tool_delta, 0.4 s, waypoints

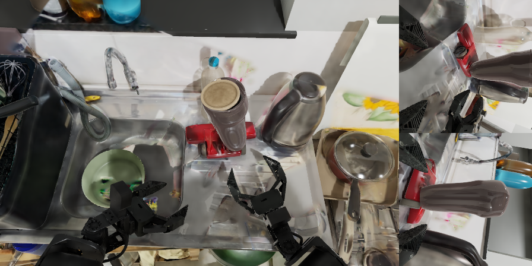R 130 726 331, -34 -7 94, 93 -19 33, 95. L -50 760 237, 73 40 56, 67 -24 -70, 95. Camera 820, 0 87 49, 100 0 0

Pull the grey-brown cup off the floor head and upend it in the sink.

R492497592500500500500 L500500500500500500500
